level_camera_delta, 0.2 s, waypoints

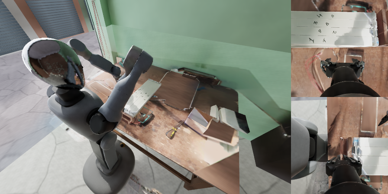R -235 811 540, -11 99 7, 54 0 84, 16. L -236 827 843, 18 98 -11, -54 1 -84, 103. Camera 874, 0 72 70, 100 0 0

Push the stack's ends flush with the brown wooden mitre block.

R505504508500500500484 L500500500500500500500
